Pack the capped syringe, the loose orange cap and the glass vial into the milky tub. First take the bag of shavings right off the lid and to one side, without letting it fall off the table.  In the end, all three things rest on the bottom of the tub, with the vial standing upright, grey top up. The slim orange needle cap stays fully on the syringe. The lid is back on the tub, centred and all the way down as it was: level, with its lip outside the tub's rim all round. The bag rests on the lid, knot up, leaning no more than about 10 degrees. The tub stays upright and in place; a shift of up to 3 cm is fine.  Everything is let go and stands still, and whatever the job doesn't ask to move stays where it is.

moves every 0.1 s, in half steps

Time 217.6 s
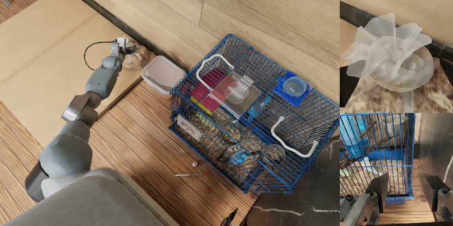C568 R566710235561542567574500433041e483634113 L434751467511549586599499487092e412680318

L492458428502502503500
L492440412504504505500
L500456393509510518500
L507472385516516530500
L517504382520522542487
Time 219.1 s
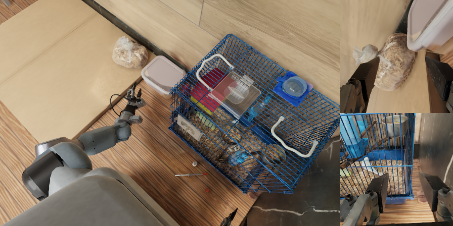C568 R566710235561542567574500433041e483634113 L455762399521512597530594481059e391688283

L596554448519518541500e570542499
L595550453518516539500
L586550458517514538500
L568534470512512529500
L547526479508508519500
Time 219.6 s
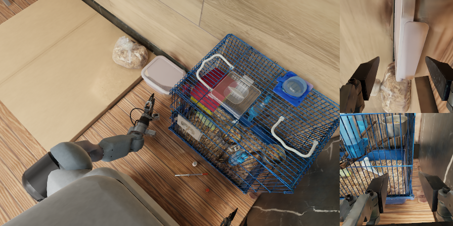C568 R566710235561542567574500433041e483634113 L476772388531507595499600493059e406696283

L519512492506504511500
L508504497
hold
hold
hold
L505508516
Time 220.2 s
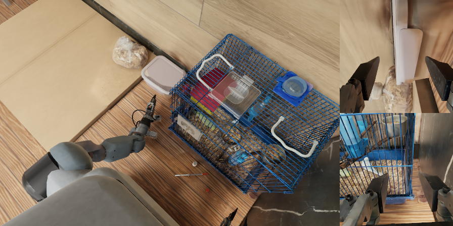C568 R566710235561542567574500433041e483634113 L477774388531506595496600495059e410697284

L509518531
L514520545
L517518550
L513510543
L509504534
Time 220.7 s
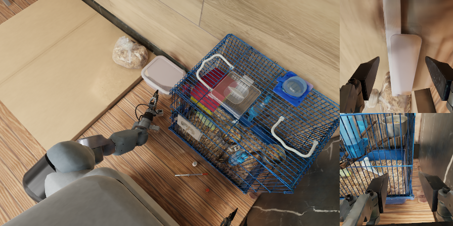C568 R566710235561542567574500433041e483634113 L480777398531506595496600495059e420698290

L508504527
L508504524
L507502515500500500460
L504502505500500500460
L503502498500500500460
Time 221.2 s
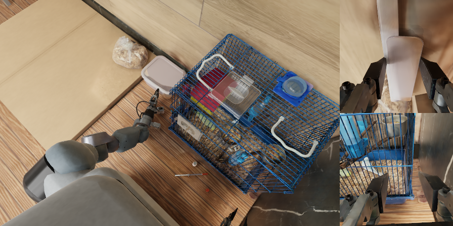C568 R566710235561542567574500433041e483634113 L481778402531506595495600496040e424698292

L503500498500500500462
L503500498500500500462
L502500499500500500462
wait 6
L493498491
L484496480
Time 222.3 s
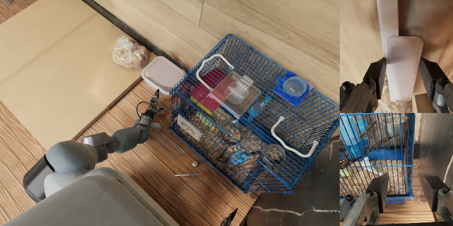C568 R566710235561542567574500433040e483634113 L482778400531506595495600495040e423698291

L482482484505500493490
L485470494511500489490
L486460495511500491490
L485458491506498495490
L480442485
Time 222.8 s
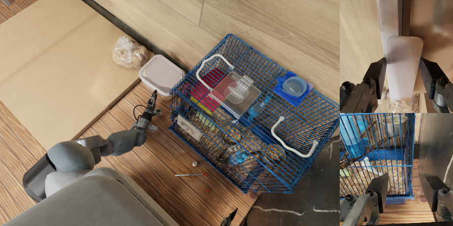C568 R566710235561542567574500433040e483634113 L478770396531499595500600501040e415697288

L478430482500500500490
L459432464
L444440448499500498490
L422470429
L408484422497498500490
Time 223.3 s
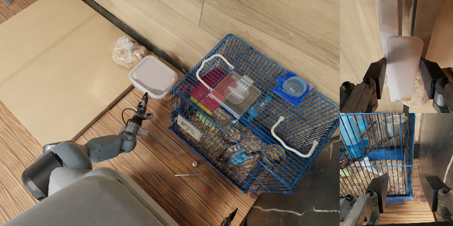C568 R566710235561542567574500433040e483634113 L464759384531500595500600500040e392689280

L398496418
L396496419498496501490e436464438
L392502430e447466442
L387506436498494501490
L381524471500494503490
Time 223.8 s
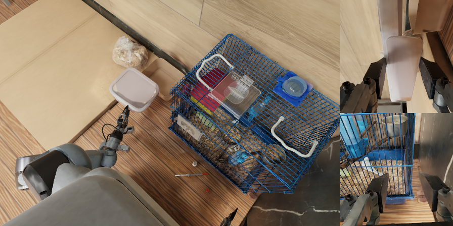C568 R566710235561542567574500433040e483634113 L438761365528503596499600498040e378682269

L378536504500494503490
L381548542499492506490
L391554562499492506490
L412548566501494504490
L426542558501494502490
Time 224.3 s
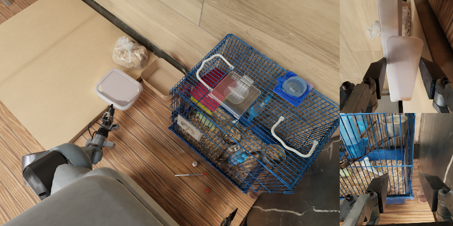C568 R566710235561542567574500433040e483634113 L415772374524505597498600496040e381684271

L453548534500496503490
L474554518498496504490
L488546507
L494530505
L492512506501500502520
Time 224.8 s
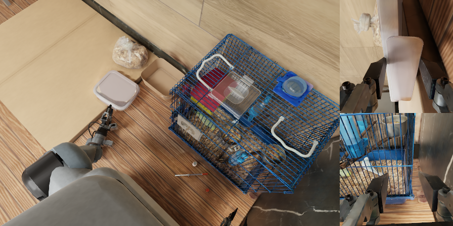C568 R566710235561542567574500433040e483634113 L410783378522506597497600495040e395692276

L494504505500500503520
L497502502500500503517
L498500501500500500506
L497498502
L497498502
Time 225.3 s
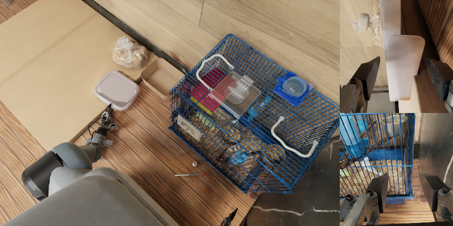C568 R566710235561542567574500433040e483634113 L409784378522506597496600495058e394692276

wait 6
L494496477
L490492455
L501488430489500499500
L518482422479502496500
L554464423463506488494
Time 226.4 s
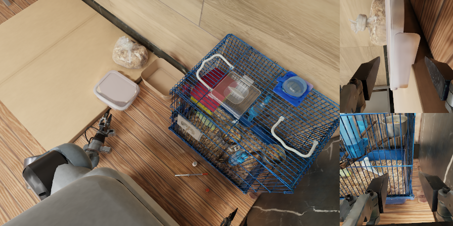C568 R566710235561542567574500433040e483634113 L409782365522517596496599484057e380683269

L553472448470504491494
L577456442462506487495
L592456420443506486493
L614438406438510482494
L624444403441510483492e448402531
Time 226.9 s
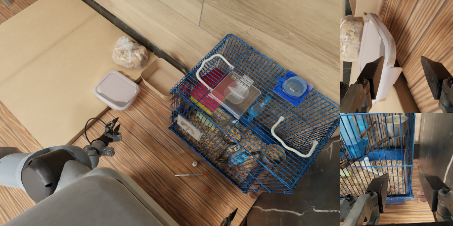C568 R566710235561542567574500433040e483634113 L428773347529555579503581442047e360658272

L626452404444508483494e469430529
L621464408450506485494
L623468414457506488500
L622482412461504490500
L626488414467504490500
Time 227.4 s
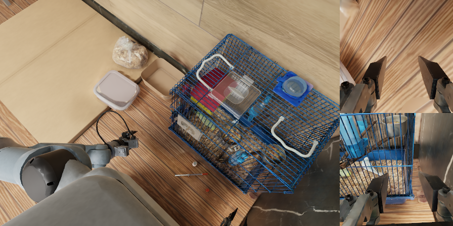C568 R566710235561542567574500433040e483634113 L457768325538579549507551414041e358653277

L626500414470504491500
L626504414473504491500
L624506416473502491500
L625506413471502492500
L624506416472504494500
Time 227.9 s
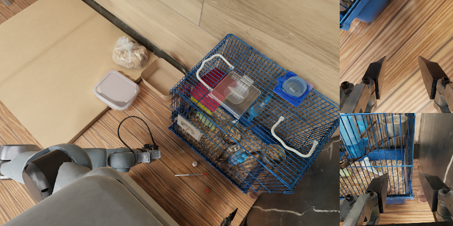C568 R566710235561542567574500433040e483634113 L487770303544586527507527404041e370671278

L624506416474504493500
L620510416474504495500e610534683
L618510420476508498500
L612506425479510496500
L598506431481506495500
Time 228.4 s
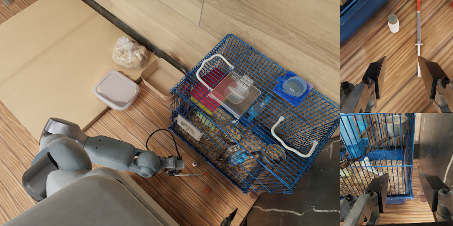C568 R566710235561542567574500433040e483634113 L513772284548587507506505400041e392681302

L569508451485504497500
L550506466490502497500e552516521
L520506484e529504521
L509500493
L499500496
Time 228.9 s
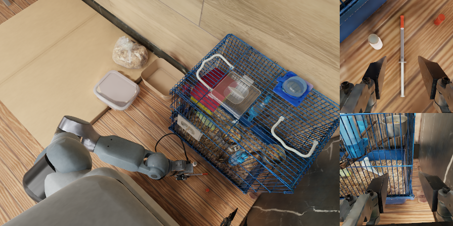C568 R566710235561542567574500433040e483634113 L524773277550587500505497400041e402685305

L500500497
L499500496
L499500496
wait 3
L505520496500500500494
L510540497500500500494
L515566496500500500486e539510510
L516580500501500502489e547512511
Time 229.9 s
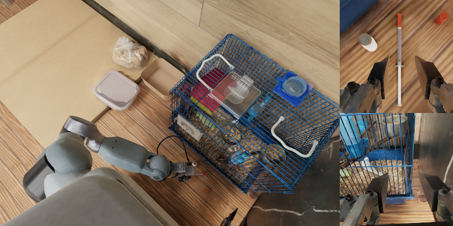C568 R566710235561542567574500433040e483634113 L526782276551586499505496400030e406687305

L512578503502502503485
L513566500501502502491
L511552501500500500494
L510540503
L508532504e529504508
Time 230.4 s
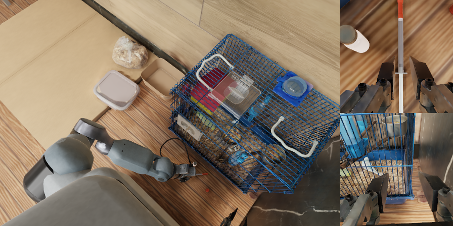C568 R566710235561542567574500433040e483634113 L529795275550587499504496400018e414690304

L511530501e530502509
L508518504503500500482
L501506502501500502482
L500500500500500500491
L500500500500500500495
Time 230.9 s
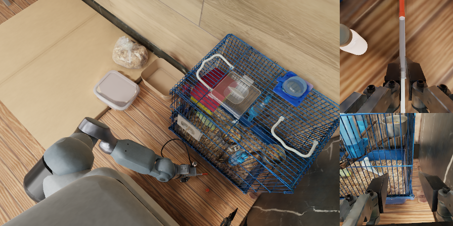C568 R566710235561542567574500433040e483634113 L530798276550587499505497400006e417691306

L500500500500500500495
L502500499500500500495
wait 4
L498476501
L496454501
L497432502
L496424501
L481418515e469462542
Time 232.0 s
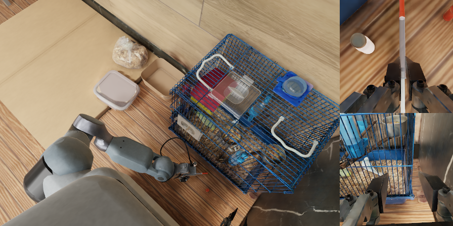C568 R566710235561542567574500433040e483634113 L528785276549587499505497400006e411686309

L467418529e460446556
L442426558
L425432566
L408452584
L407466593
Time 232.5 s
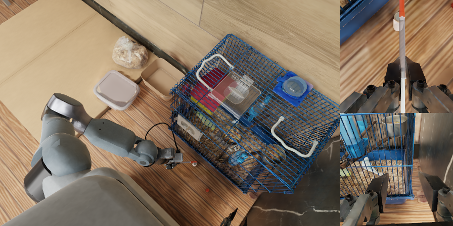C568 R566710235561542567574500433040e483634113 L509771292549587499504496400006e395667321

L401480600504500499495
L399482602
L398482597
L397484598
L398486603504498502495
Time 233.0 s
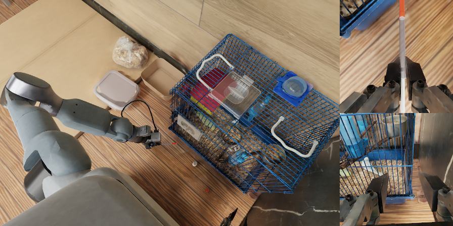C568 R566710235561542567574500433040e483634113 L484767315550587500504497400006e380641325

L396488607504498502495
L410488616504488502495
L420490628504478502495
L452488637503466500495
L471490647504456502495
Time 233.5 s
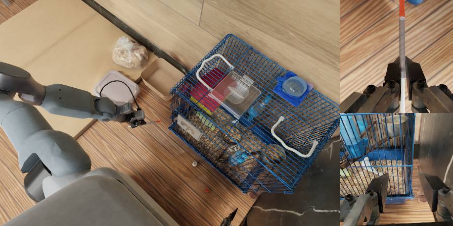C568 R566710235561542567574500433040e483634113 L465764345548587510524498403006e375628325

L507490649506444501495
L531494646504438499495
L555494635503434498495e523582500
L560492638502430499495e534600499
L565492632500430497495
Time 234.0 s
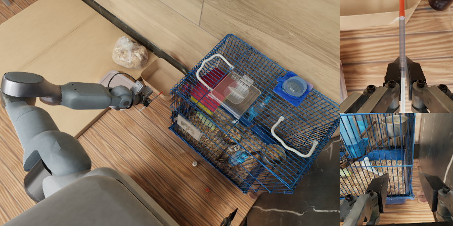C568 R566710235561542567574500433040e483634113 L474764379532588536574500433006e382644326

L564492638503430498495
L566490639503428498495
L564490638503428498495
L558498630503434498495
L550508619502440499495e656570508
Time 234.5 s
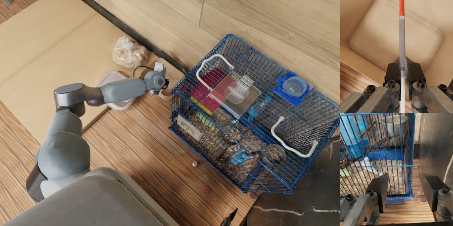C568 R566710235561542567574500433040e483634113 L490765410506587549599500487006e410669328

L527542583500458500495e631552499
L515570552500474500495
L493592526500488503495
L494594515
L489586509
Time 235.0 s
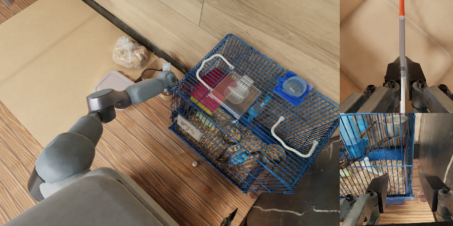C568 R566710235561542567574500433040e483634113 L495783419500587550600499502006e435677327

L488578507
L491554507
L489538506
L492526506
L492526503
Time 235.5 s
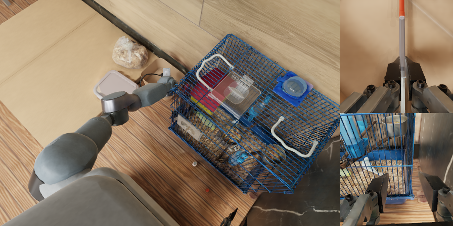C568 R566710235561542567574500433040e483634113 L494795420499587549600500502006e447678325

L495516504500498500514
L495504504500498500513
L495498504500500500510
hold
L497498502
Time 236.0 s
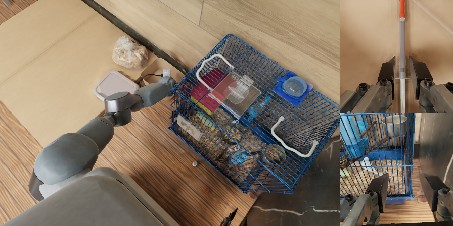C568 R566710235561542567574500433040e483634113 L494796420499587549600500503017e449678324

hold
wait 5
L498476497
L495452494
L498430494
L507422487
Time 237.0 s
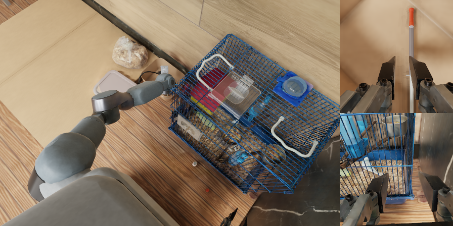C568 R566710235561542567574500433040e483634113 L490786419497587549600501504017e435677326

L503402478
L496386472
L486400443500518497500
L479424412500532497500e366478475
L461464376498544501509e355466464
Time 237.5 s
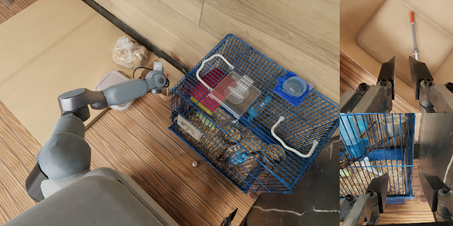C568 R566710235561542567574500433040e483634113 L484765406504587549599501490019e407671325

L462486360497550500509
L455498352496554501511
L454500350494554502506
L456502349494552502508
L456502349494552502506
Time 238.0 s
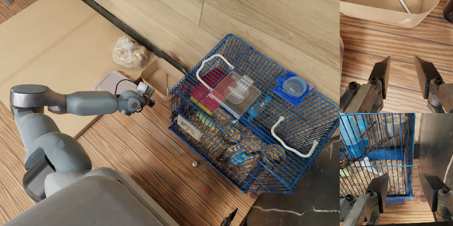C568 R566710235561542567574500433040e483634113 L472763372524588540584501446033e380651320

L469504344494552502509
L481506342496550501506e465440491
L508510341496548501506e480476488
L523512345496546501500
L553510357496542498500
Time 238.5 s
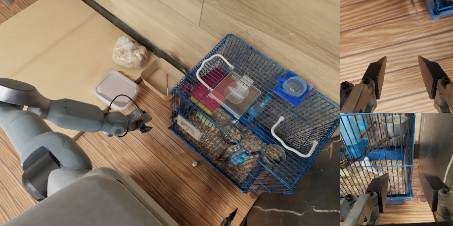C568 R566710235561542567574500433040e483634113 L472765336537589525553502415041e373642318

L568514360495538497500
L590512371496532495500
L596512382499530496500e528596468
L604510386499528493500e539600469
L601512388498528494500
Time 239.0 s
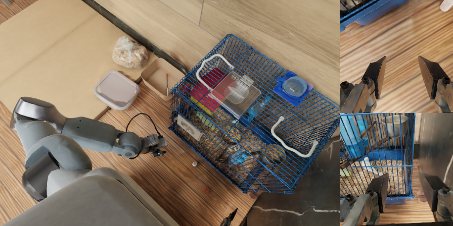C568 R566710235561542567574500433040e483634113 L494768305545588512527499404042e380662312

L601514388499528496500
L600514391499528496500
L599516390499530496500
L600518394499530496500
L602524397500530497500e609560506
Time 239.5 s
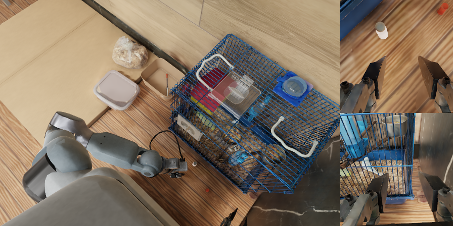C568 R566710235561542567574500433040e483634113 L519772277550587499500498400042e399682308

L605530400502532496500e622550514
L597532416503530495500
L586532425502528496500
L562526449502520499500
L544518468502514499500e572502517
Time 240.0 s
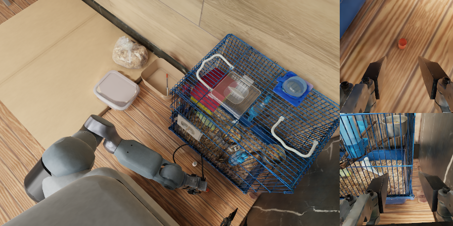C568 R566710235561542567574500433040e483634113 L540778257551585487478499402042e423691308

L520512487503506500500e543494520
L510504500
hold
hold
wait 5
L509518498
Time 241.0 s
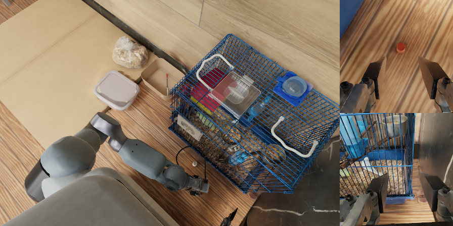C568 R566710235561542567574500433040e483634113 L542779257551585488476500403042e429690310

L520538497
L528554496
L529562498e553504497
L522554498e550500502
L517542505
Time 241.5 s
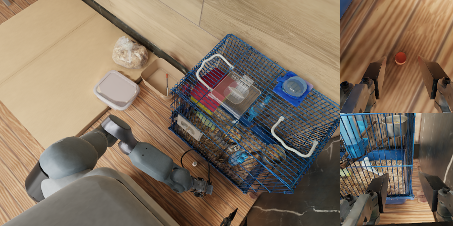C568 R566710235561542567574500433040e483634113 L549791255551585488476500403042e438692308

L511534504
L510532500
L506520501500500500460
L500508500500500500460e509496505
L500500500500500500470e506494508
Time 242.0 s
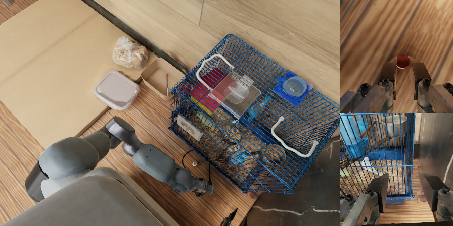C568 R566710235561542567574500433040e483634113 L550796255551585488477500403015e442692307

L501500502500500500487
L500500500500500500487
L499500498500500500487
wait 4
L497476500
L493450501
L486428511
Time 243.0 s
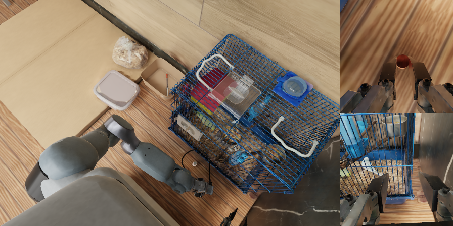C568 R566710235561542567574500433040e483634113 L548790255550586488476500403015e439690310

L480418523
L460410546e453450570
L444406562499496498490e440434580
L424430585500490497490
L411454587500486497490
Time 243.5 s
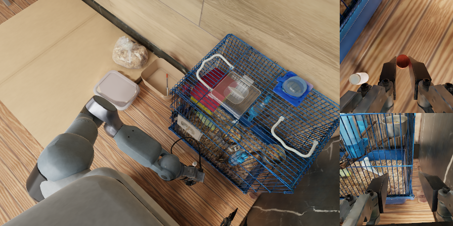C568 R566710235561542567574500433040e483634113 L534772271552585491482500402015e423677324

L398474597500480500490
L400480599499478498490
L398484600499478498490
L395486603500480500490
L398486603500480500490
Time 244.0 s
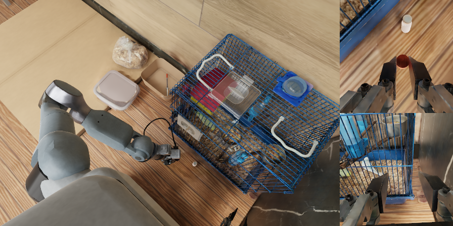C568 R566710235561542567574500433040e483634113 L508768297553585500500500400015e397658329

L398486603500478500490
L396488604501478502490
L395488603501478502490
L400488609500478500490
L401488613500476500490e450426481
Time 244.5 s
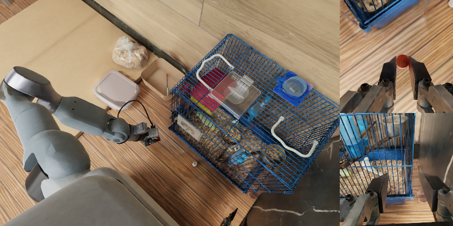C568 R566710235561542567574500433040e483634113 L482765322552585510520499402015e381638328

L417490631501474502490e464444483
L435492637501472502490
L471490652504468499490
L492492656503468500490
L528492653503470500490
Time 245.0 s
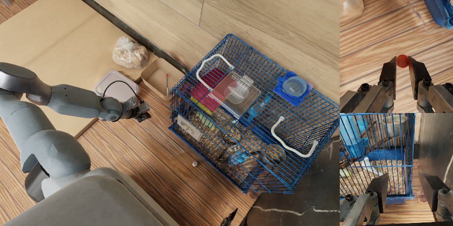C568 R566710235561542567574500433040e483634113 L472764356546586523545499411015e378632326

L550492651504470499490
L571492645503470498490
L574492643503470498490e553582512
L576492643503470498490e563586512
L572494641502468499490
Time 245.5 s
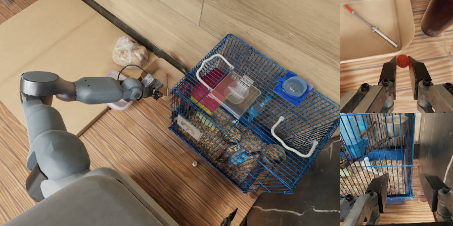C568 R566710235561542567574500433040e483634113 L489764389539586534566500425015e391649330

L568496639503468500490
L570492641503470498490
L552522609502478499490
L534548585502482499490
L511580547501490502490
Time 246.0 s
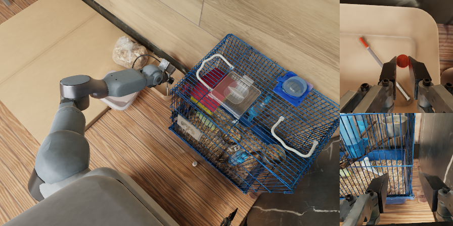C568 R566710235561542567574500433040e483634113 L504770414533585542579499439015e415664334

L498596524
L491594512
L490586510
L493560511
L490542510
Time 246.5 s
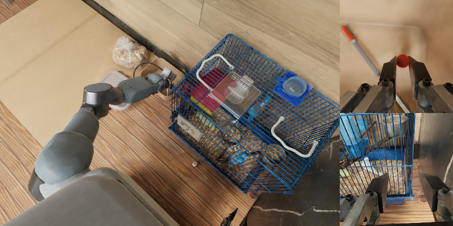C568 R566710235561542567574500433040e483634113 L505789416532585542580500440015e429672331

L493530511
L495528507
L495516504500498500520
L497504505500498500520
L497500502500500500516
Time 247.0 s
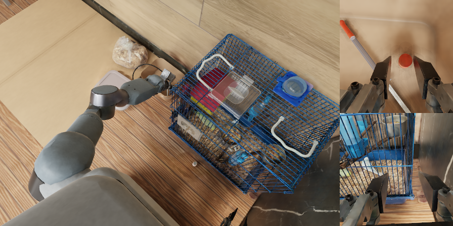C568 R566710235561542567574500433040e483634113 L503794417531585543580500440031e435674330

L500498500500500500505
hold
hold
hold
hold
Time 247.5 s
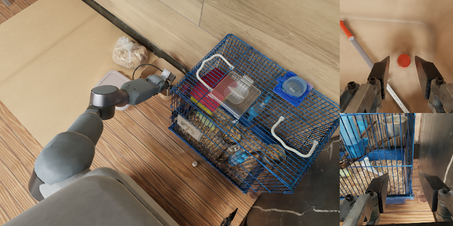C568 R566710235561542567574500433040e483634113 L504794417531585543580500440033e434673330

hold
hold
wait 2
L499478498
L496454495
L495430491
